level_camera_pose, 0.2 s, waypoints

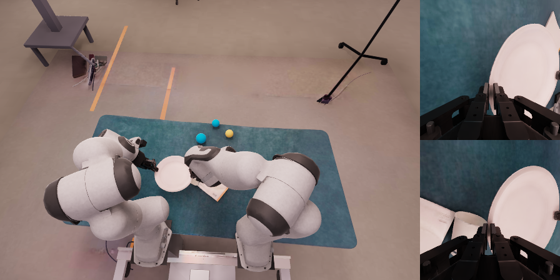R -82 1079 459, -52 85 8, -84 -53 13, 4. L -288 1078 495, 52 85 -8, 84 -52 -12, 6. Camera 1205, 0 85 53, 100 0 0
R479770365448585508416447513004 L428770374552585492584448488006

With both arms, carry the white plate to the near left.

R469773360447585508416447511000 L419773367553585492584447488000
